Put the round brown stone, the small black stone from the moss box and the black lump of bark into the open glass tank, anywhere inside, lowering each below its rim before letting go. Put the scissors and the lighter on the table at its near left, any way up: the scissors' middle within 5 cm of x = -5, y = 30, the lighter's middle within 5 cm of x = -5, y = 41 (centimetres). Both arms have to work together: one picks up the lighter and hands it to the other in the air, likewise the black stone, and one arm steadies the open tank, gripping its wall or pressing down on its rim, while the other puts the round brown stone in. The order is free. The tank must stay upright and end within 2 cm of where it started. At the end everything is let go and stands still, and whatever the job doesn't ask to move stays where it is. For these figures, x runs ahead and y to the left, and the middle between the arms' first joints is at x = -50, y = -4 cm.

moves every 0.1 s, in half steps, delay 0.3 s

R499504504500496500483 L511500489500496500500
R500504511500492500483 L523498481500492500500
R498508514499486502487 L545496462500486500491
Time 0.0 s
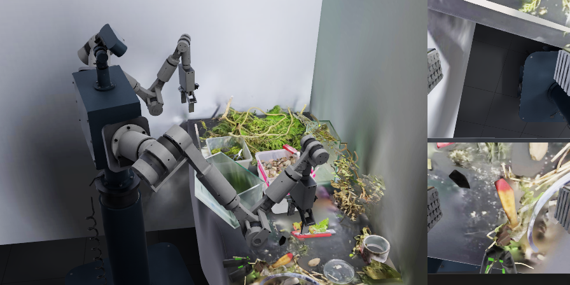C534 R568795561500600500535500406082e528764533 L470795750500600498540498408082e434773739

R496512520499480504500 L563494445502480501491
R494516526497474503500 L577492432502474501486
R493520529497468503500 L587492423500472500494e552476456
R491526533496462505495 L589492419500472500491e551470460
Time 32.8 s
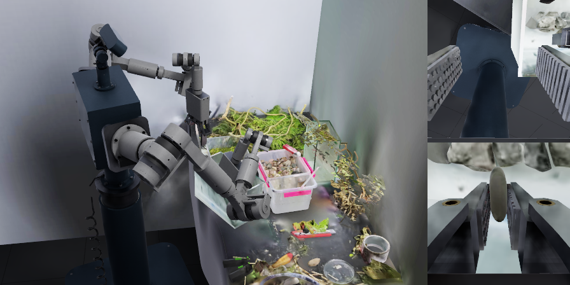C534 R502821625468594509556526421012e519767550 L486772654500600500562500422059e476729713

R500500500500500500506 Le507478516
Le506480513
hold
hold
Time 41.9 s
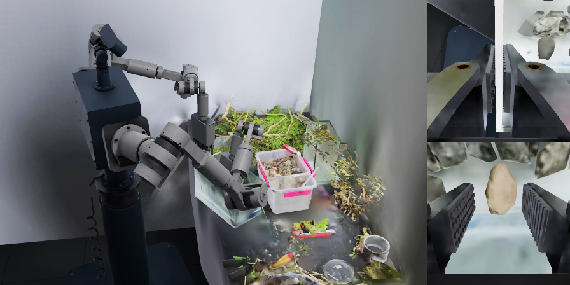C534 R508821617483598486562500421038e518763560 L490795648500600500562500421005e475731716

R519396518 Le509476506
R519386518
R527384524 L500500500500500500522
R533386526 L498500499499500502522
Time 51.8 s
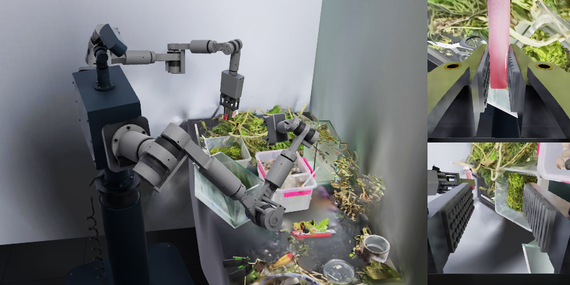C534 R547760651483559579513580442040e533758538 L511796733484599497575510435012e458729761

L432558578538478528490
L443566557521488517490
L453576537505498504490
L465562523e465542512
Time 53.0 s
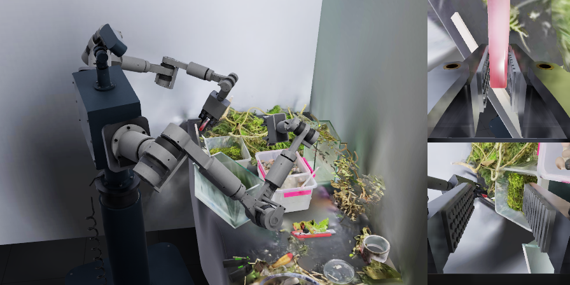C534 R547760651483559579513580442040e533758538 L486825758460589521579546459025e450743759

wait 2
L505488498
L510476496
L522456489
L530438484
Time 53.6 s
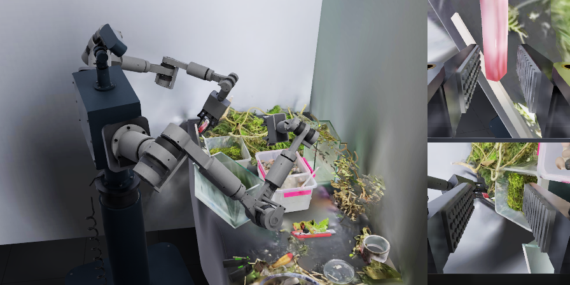C534 R547760651483559579513580442040e533758538 L487824758460589521579546459029e451742759

L535432484
L533434483
L524452488
L518470492
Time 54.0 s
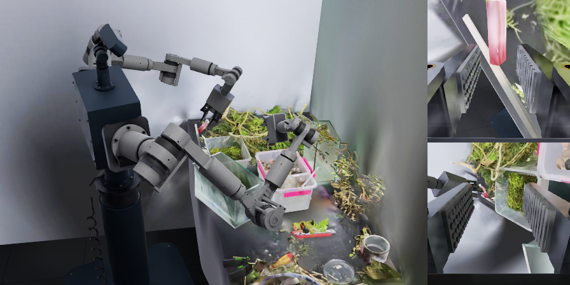C534 R547760651483559579513580442040e533758538 L492813756459589521579546459029e456738758

L508486497
L503496499
hold
hold
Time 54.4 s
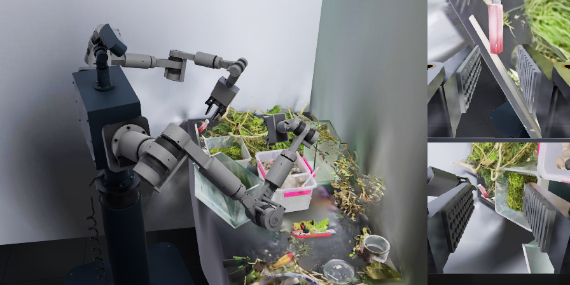C534 R547760651483559579513580442040e533758538 L496805754460589521579545459029e459733756

hold
hold
hold
hold
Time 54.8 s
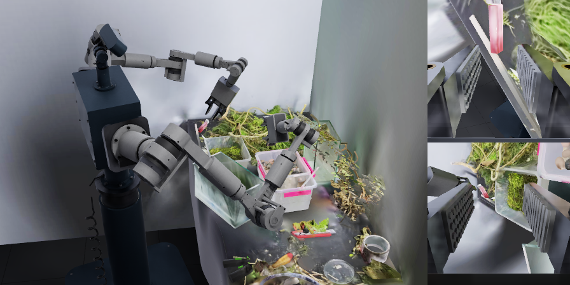C534 R547760651483559579513580442040e533758538 L496805754460589521579545459030e460733756

hold
hold
hold
hold
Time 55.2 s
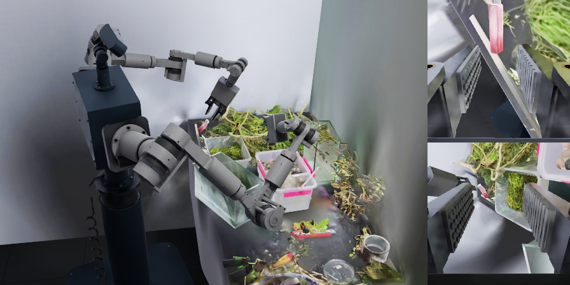C534 R547760651483559579513580442040e533758538 L496805754460589521579545459030e460733756

hold
hold
hold
hold
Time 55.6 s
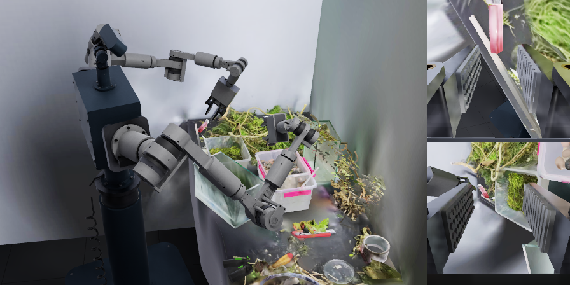C534 R547760651483559579513580442040e533758538 L496805754460589521579545459030e460733756

done
